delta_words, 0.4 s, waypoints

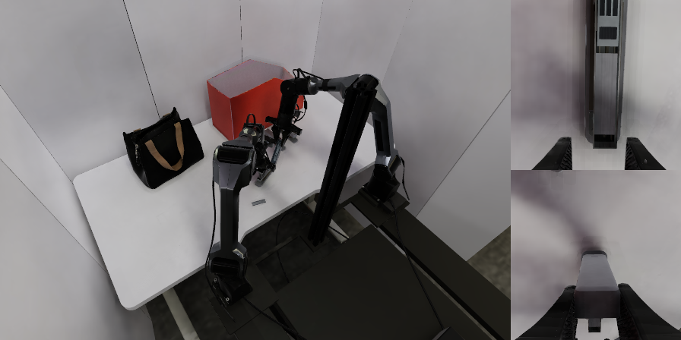R 94 890 864, -15 95 -27, 84 -2 -55, 23. L 11 933 745, 7 100 3, 84 -5 -54, 29. Camera 992, 0 78 63, 100 0 0

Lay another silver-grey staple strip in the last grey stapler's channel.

R right 0 close 6 L right 3 up 14 near 1 tipaway 3 tipleft 1 open 1
